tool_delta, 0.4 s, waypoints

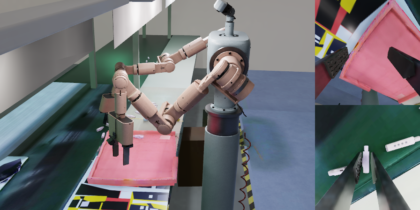R -300 845 2021, -31 94 13, 72 14 68, 17. L -154 740 1386, -3 100 -1, -55 -1 84, 82. Camera 860, 0 34 94, 100 0 0

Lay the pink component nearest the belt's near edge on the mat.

R502499494500500500489 L502499499500500500500
